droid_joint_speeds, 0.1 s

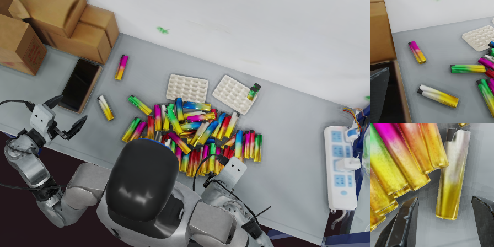R joints 7 -46 31 -56 99 19 -87, 140 -134 39, 39 -3 -92, -32 -94 -11, 38. L joints 16 20 75 -38 -19 47 -83, 167 289 170, 90 -35 -25, -35 -94 4, 82. Camera -75 -104 1261, 27 9 -96, 33 -94 0

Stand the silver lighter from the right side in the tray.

[0.01, -0.01, 0.01, -0.01, -0.01, 0.03, 0.02, 0.54, 0.00, 0.00, 0.00, 0.00, 0.00, 0.00, 0.00, 0.00]
